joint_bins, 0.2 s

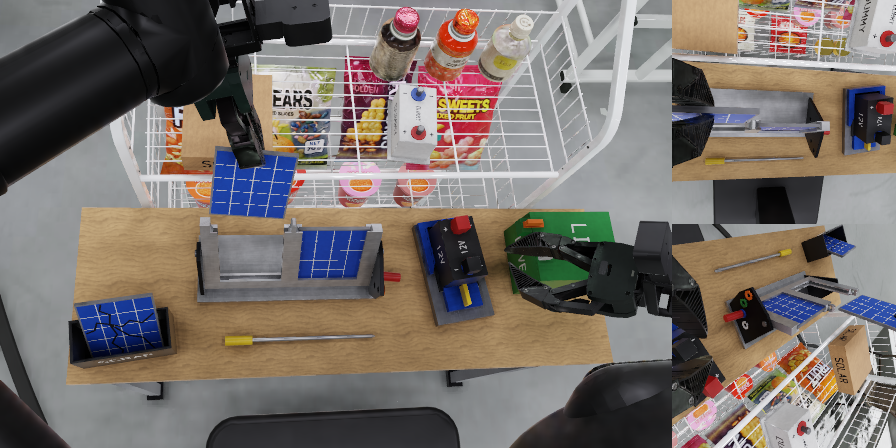R joints 30 -54 0 -131 -23 29 38, 329 -165 100, 32 72 -62, 91 -42 -1, 30. L joints 94 134 84 -93 29 45 -77, 449 189 166, -26 -28 -92, -96 -2 28, 6. Camera 133 204 854, 31 -15 -94, -5 -99 14

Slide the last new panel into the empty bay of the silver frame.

128 128 128 128 128 128 128 86 131 127 128 125 128 128 132 0
